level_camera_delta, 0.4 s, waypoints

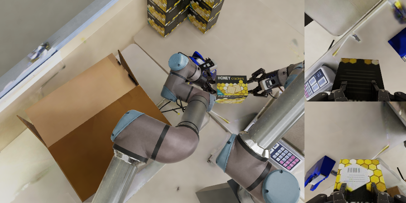R 459 1364 511, -64 77 2, -2 1 -100, 45. L 294 1367 513, 63 77 -8, 1 9 100, 46. Camera 1574, 0 95 31, 100 0 0

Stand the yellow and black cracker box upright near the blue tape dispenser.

R513529502500500501499 L521526503500501500499
